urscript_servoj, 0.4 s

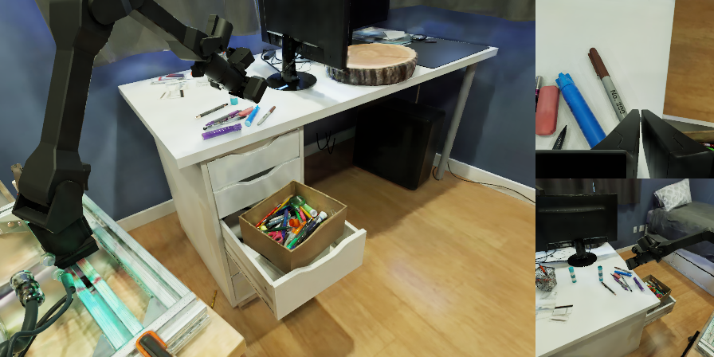R joints 16 126 88 -7 14 14, 560 118 94, 73 -5 -68, -7 -100 0, 1. Camera -35 -506 413, 58 58 -57, 67 -74 -7
servoj([0.2832, 2.1943, 1.5386, -0.1291, 0.2514, 0.2521])
rq_move(251)

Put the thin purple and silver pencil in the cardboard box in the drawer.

servoj([0.4066, 2.2302, 1.6546, -0.3521, 0.2865, 0.3380])
rq_move(216)
